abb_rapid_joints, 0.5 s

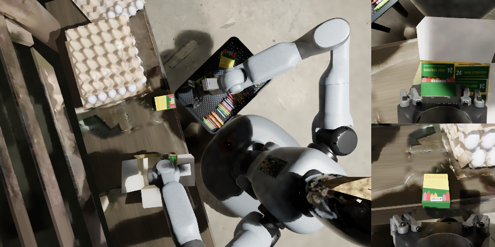R joints -139 -46 83 109 101 -17 11, 531 -23 63, 45 53 -72, 76 -65 0, 85. L joints 91 64 -38 -116 -34 -12 43, 389 263 108, 5 4 -100, -70 71 0, 67. Camera 404 111 1242, 3 -4 -100, -78 -63 0
T_ROB_R: MoveAbsJ [-139.4,-46.3,82.6,109.3,100.7,-17.1,11.0], vmax, fine, tool0;
T_ROB_R: g_MoveTo 84.8;
T_ROB_L: MoveAbsJ [91.0,63.7,-38.3,-115.6,-34.1,-12.1,43.5], vmax, fine, tool0;
T_ROB_L: g_MoveTo 66.6;

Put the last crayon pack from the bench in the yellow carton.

T_ROB_R: MoveAbsJ [-142.1,-50.5,83.4,105.7,101.9,-16.0,12.3], vmax, fine, tool0;
T_ROB_R: g_MoveTo 86.1;
T_ROB_L: MoveAbsJ [91.0,63.7,-38.3,-115.8,-34.1,-12.0,43.4], vmax, fine, tool0;
T_ROB_L: g_MoveTo 81.6;
